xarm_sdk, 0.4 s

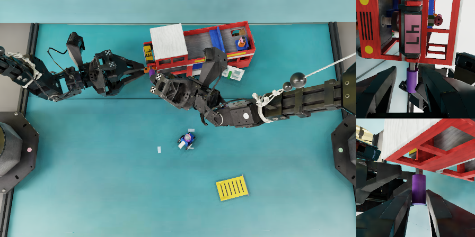R 167 67 103, 59 71 -39, 15 -57 -81, 13. L 195 113 98, 34 -93 -17, 6 -16 99, 26. Camera -149 8 809, 29 1 -96, 0 -100 -1
right.set_servo_cartesian([167.2, 67.2, 102.7, -115.9, -26.4, -27.4])
right.set_gripper_position(184)
left.set_servo_cartesian([195.3, 112.7, 98.2, 99.8, -0.1, 20.1])
left.set_gripper_position(355)

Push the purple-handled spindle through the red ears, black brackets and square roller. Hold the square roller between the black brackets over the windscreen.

right.set_servo_cartesian([167.7, 67.8, 104.4, -115.6, -26.3, -27.3])
right.set_gripper_position(0)
left.set_servo_cartesian([193.6, 120.1, 100.4, 99.8, -0.1, 20.5])
left.set_gripper_position(346)
